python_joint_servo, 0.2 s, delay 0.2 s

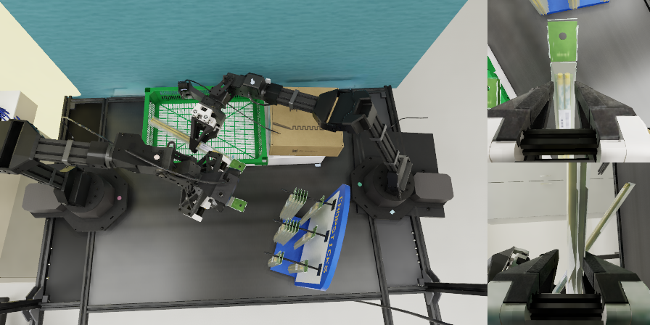R joints -22 40 -26 83 85 -12, 73 119 232, -85 51 -13, 10 -8 -99, 19. L joints -7 -7 12 -7 57 24, -71 43 261, -17 -47 -87, -88 46 -7, 21. Camera -251 1 1032, 33 -1 -95, -4 -100 0
right.servo_j([-0.384, 0.691, -0.457, 1.456, 1.486, -0.204])
right.gripper.move(0.019)
left.servo_j([-0.123, -0.126, 0.202, -0.126, 0.988, 0.425])
left.gripper.move(0.021)

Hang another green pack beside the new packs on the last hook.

right.gripper.move(0.010)
left.servo_j([-0.218, -0.204, 0.409, -0.204, 0.530, 0.370])
left.gripper.move(0.000)
